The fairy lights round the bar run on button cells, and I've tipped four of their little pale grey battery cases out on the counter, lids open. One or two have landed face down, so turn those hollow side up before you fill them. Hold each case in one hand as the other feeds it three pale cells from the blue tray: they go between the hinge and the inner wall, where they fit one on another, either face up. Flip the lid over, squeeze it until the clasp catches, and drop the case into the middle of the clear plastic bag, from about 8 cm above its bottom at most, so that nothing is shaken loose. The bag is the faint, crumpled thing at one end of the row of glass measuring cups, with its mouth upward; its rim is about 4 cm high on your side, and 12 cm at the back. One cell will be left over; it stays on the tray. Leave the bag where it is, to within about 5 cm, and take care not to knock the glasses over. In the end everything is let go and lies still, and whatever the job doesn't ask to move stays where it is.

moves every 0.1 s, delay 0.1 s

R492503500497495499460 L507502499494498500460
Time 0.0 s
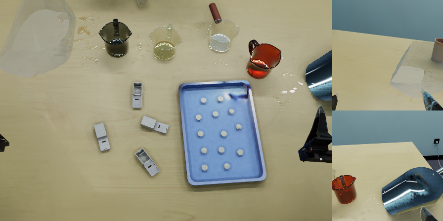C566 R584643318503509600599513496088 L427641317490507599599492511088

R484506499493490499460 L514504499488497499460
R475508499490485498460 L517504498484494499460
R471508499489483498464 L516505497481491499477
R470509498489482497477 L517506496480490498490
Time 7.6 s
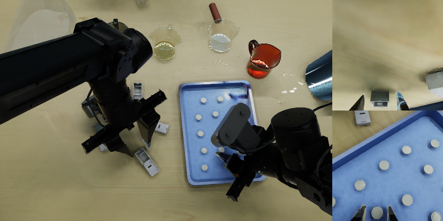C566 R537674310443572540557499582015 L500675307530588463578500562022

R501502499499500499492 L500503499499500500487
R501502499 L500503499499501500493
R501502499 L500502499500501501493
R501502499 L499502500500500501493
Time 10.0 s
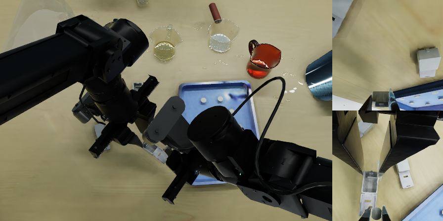C566 R511662306447576538557498582009 L502667309539588472557501582017

R491491501502500504500 L501498500
R493491502501500503500
R494492502501499503500
R494492501501499503500
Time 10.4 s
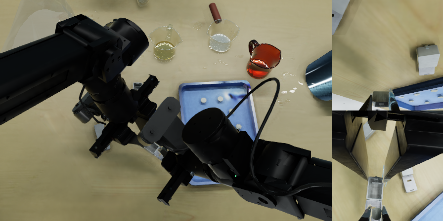C566 R509662306446575539557498582009 L503667309539588472557501582017

R495494500501499503500
R496494501
R497495501
R498497500
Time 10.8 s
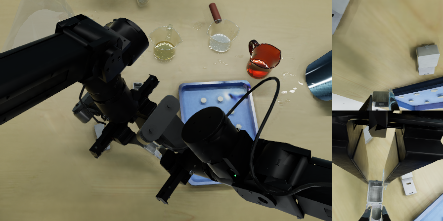C566 R509661306445574539557498582009 L503667309539588472557501582017

R498498500
hold
hold
hold
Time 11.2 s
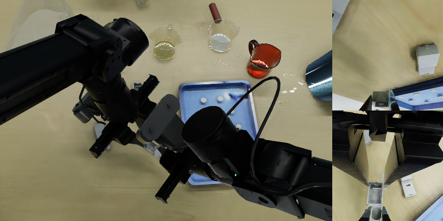C566 R508660306445573539557499582009 L503667309539588472557501582017

hold
R494503503
R488507506
R489510506
R493510504
R497506503
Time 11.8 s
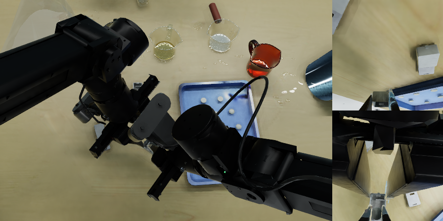C566 R505663308444573539556499583009 L503667309539588472557501582017

R499504501
R500502500500501500505
R501502500499501499505
R501503501
